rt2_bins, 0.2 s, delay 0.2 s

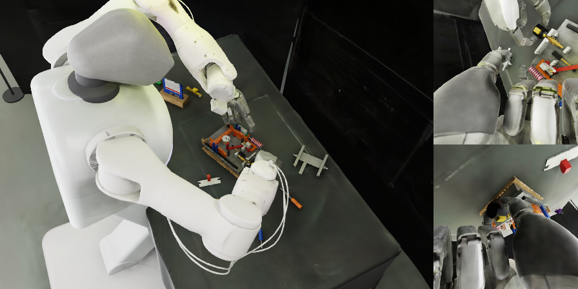R 430 -143 53, -3 34 -94, -97 -22 -5, 24, tips -48 -79 197, -45 -111 197, -27 -77 97, -8 -80 92, 11 -86 81. L 450 -65 171, 4 -79 -61, 17 61 -77, 28, tips -48 75 195, -48 111 195, -27 78 98, -5 79 94, 13 85 84. Camera -59 -776 1223, 29 53 -80, 89 -46 1

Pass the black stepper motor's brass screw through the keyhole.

0 127 130 128 128 128 128 255 128 128 128 128 128 128 128 128 128 128 128 128 128 128 128 128 128 128 128 128 128 176 128 128 128 128 128 128 128 128 128 128 128 128 128 128 128
